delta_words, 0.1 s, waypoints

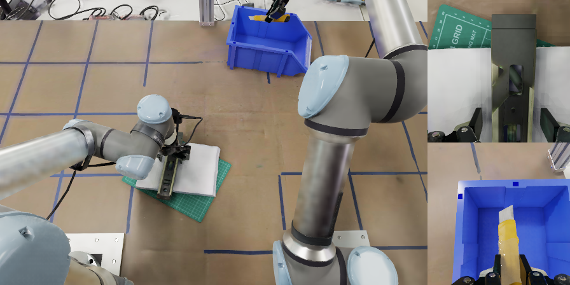R 201 706 826, -35 94 6, 19 1 98, 22. L -130 878 361, 1 100 0, 99 -1 -12, 66. Camera 916, 1 90 43, 100 -1 0

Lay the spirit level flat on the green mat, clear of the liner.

R right 6 away 9 tipaway 1 ccw 1 tipright 1 close 22 L down 2 tipaway 0 close 40
